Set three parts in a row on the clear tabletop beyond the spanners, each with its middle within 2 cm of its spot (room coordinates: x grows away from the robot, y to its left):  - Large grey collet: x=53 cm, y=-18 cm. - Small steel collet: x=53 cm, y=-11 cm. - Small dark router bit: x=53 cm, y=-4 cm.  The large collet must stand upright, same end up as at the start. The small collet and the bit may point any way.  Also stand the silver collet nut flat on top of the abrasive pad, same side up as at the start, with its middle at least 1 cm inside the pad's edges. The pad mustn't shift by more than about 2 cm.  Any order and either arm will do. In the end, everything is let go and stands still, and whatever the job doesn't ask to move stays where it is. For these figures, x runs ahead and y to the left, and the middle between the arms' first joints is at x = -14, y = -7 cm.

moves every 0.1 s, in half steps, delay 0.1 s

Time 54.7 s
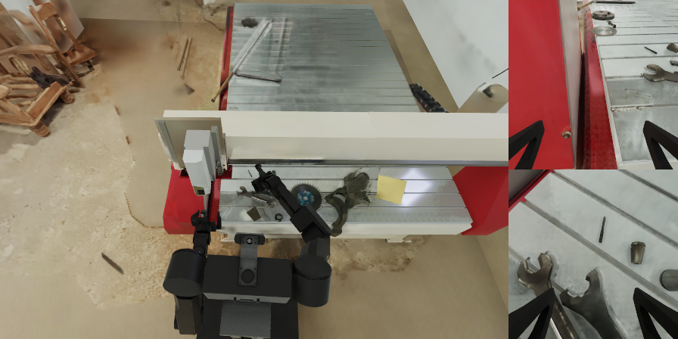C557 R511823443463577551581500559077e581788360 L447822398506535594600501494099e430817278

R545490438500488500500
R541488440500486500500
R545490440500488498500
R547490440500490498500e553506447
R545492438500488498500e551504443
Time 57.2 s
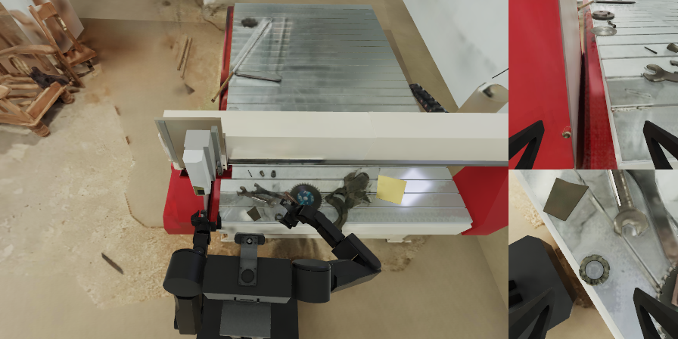C557 R542825394452582531555501584077e620780325 L447822398506535594600501494099e430817278

R506496500
R506496500
R506496502
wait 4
R492514504
R485530511
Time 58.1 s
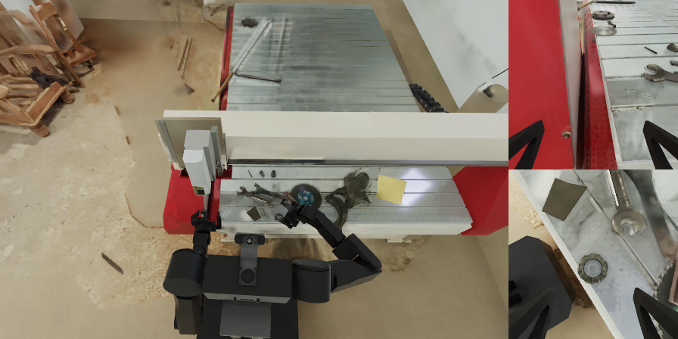C557 R543825394452582531555500584077e620780324 L447822398506535594600501494099e430817278

R479542513
R471546512
R472542507
R482528505
R486526505
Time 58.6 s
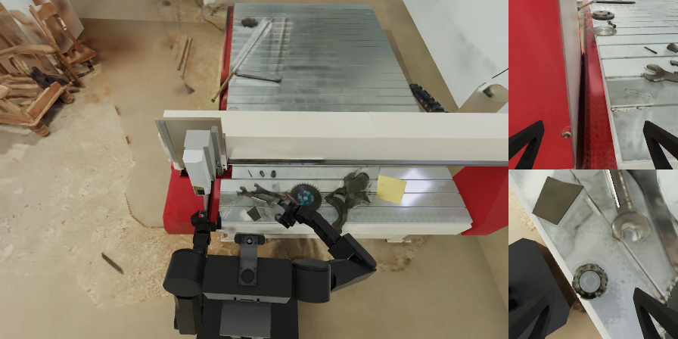C557 R540830397452582532555499583077e617783326 L447822398506535594600501494099e430817278

R484524507
R480526507
R480522505
R484522507
R484522507
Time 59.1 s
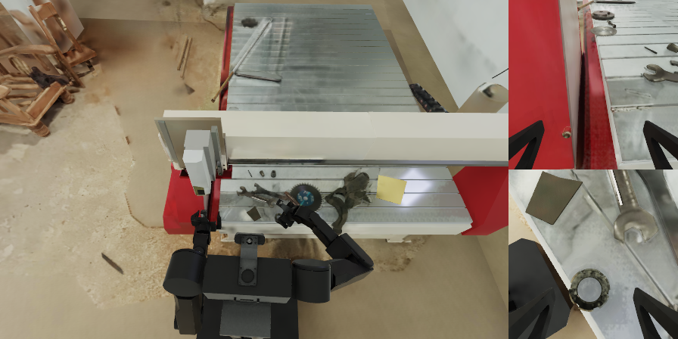C557 R538834398452582532555500583077e615785327 L447822398506535594600501494099e430817278

R484520507
R484514503
R488510503
R490508503
R490508503
R490508503
R490508503
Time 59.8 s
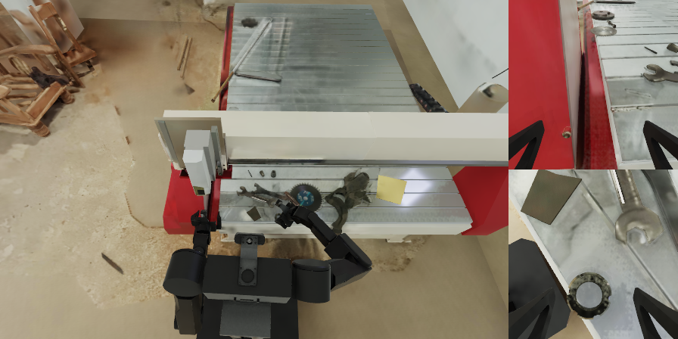C557 R537836399453582532556500583077e614786328 L447822398506535594600501494099e430817278

R490506501
R494502500
hold
hold
hold
R500500502500498500460
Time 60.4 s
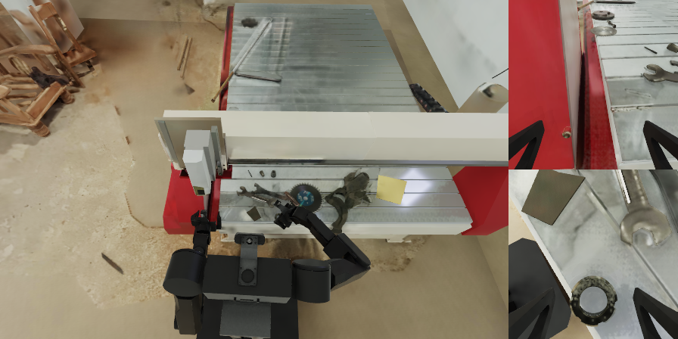C557 R536837398452582531555501583077e613787329 L447822398506535594600501494099e430817278

R500500502500498500460
R500498504500500500460
R500496502500500502460
R498496502502500502460
R500498502502500500460
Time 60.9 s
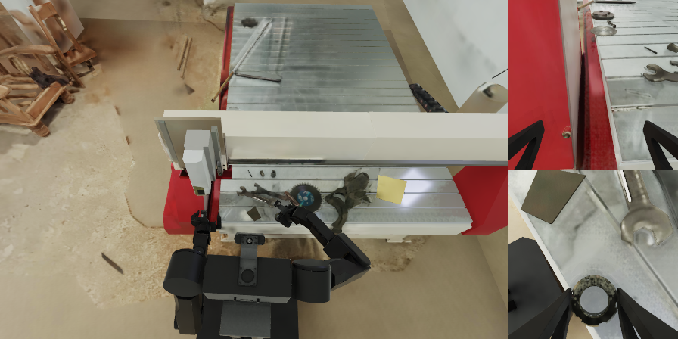C557 R536838398452582530555501584043e613787329 L447822398506535594600501494099e430817278

R498476500500504500490
R494454500500506500490
R464444504504514504490
R441438515506526504490
R440456503506514506490
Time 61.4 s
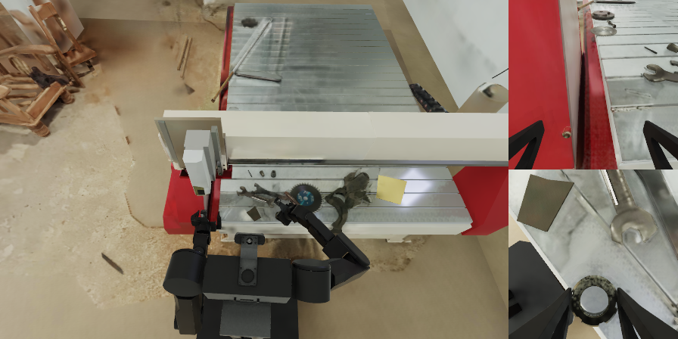C557 R535832401461585536568500574043e610789330 L447822398506535594600501494099e430817277

R428474496507510510490
R442490505502526502490
R446498493498514504490
R423490490502510508490
R436494499502524502490
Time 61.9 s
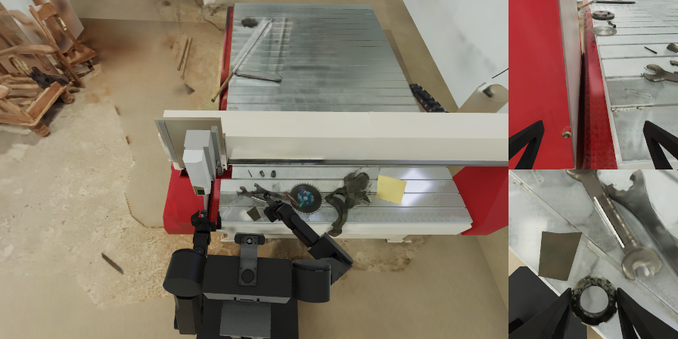C557 R521828404467583545579498562043e597799333 L447822398506535594600501494099e430817277

R441498491498514506490
R433504487498510506490
R458514498500520500490
R450516497498516502490
R459516490496508502490
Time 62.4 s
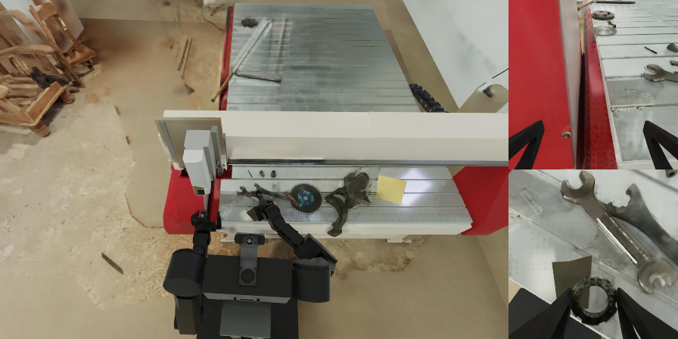C557 R508827405473582552588499547043e584805336 L447822398506535594600501494099e430817277

R484524491
R500530496498506498490
R504534494498506498490
R493528490
R491524490498502500490
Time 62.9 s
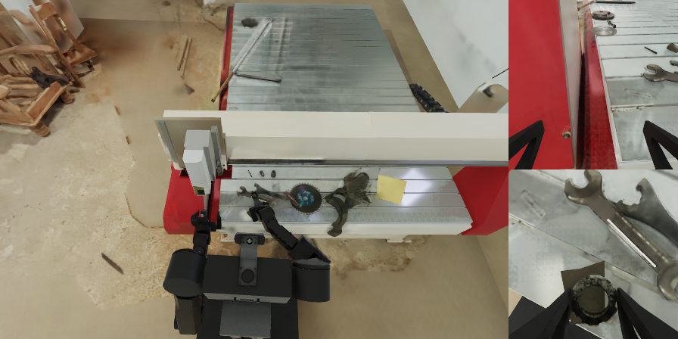C557 R506831405475582552590500544043e579808336 L447822398506535594600501494099e430817277

R494522494
R492522492
R493524490498502500490
R497518490
R496512492
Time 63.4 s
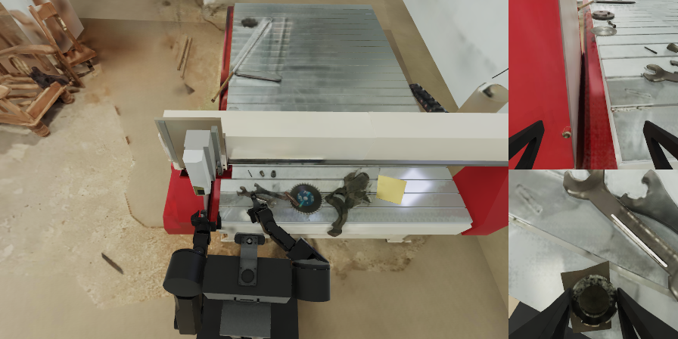C557 R505835405476582552591500542043e577809334 L447822398506535594600501494099e430817277

R498506494
R498506494
R498504494
R498504494
R498504494
R498504496
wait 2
